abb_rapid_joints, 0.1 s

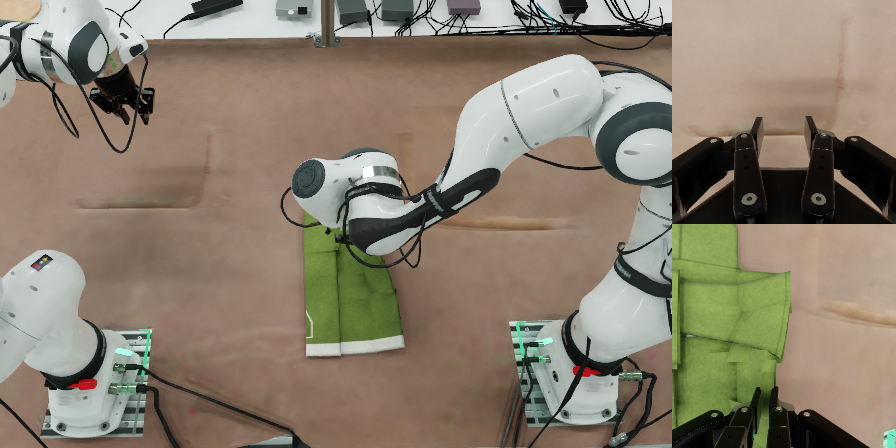R joints 16 31 56 -117 -40 106 93, 234 -91 113, 11 -39 -91, 0 -92 39, 11. L joints 57 0 -64 -129 -1 127 -6, 514 453 211, -1 0 -100, -3 -100 0, 42. Camera -233 20 1125, 45 -2 -89, -3 -100 1
T_ROB_R: MoveAbsJ [16.1,31.2,56.2,-116.7,-39.8,106.0,93.3], vmax, fine, tool0;
T_ROB_R: g_MoveTo 11.3;
T_ROB_L: MoveAbsJ [57.2,-0.2,-64.2,-128.7,-0.6,127.4,-6.3], vmax, fine, tool0;
T_ROB_L: g_MoveTo 41.7;

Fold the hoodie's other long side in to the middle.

T_ROB_R: MoveAbsJ [32.4,43.7,48.1,-96.2,-40.4,88.9,93.3], vmax, fine, tool0;
T_ROB_R: g_MoveTo 0.2;
T_ROB_L: g_MoveTo 42.1;
